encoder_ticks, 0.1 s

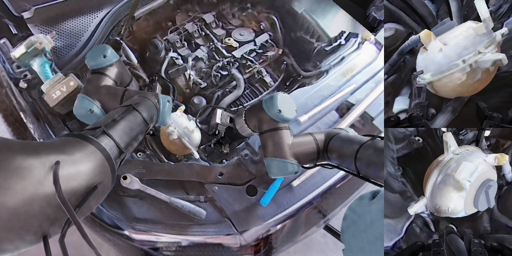R joints 99 -55 114 -159 -64 110, 533 41 -36, 7 45 -89, 99 -15 0, 31. L joints 80 -53 101 -130 -111 -99, 583 233 -36, -19 -33 -92, -98 2 19, 70. Camera 218 113 793, 39 -1 -92, 1 -100 1
3176,1425,3349,244,1319,3299,31,2957,1449,3193,568,782,919,70

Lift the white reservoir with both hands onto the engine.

3186,1456,3339,220,1317,3309,32,2950,1460,3203,545,781,914,71
